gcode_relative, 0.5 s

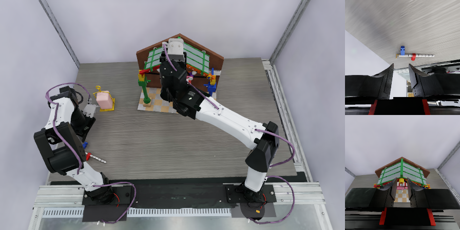R 400 0 400, 99 -12 -1, -12 -99 0, 29. L 240 440 86, -2 8 -100, -41 -91 -7, 43. Camera -162 7 966, 50 1 -87, -1 -100 -2

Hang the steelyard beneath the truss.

T1 G91 G1 X0.0 Y0.0 Z0.0 A0.0 B0.0 C0.0 S28.6
T2 G91 G1 X-0.9 Y0.7 Z-16.0 A-0.1 B0.0 C-0.1 S44.1
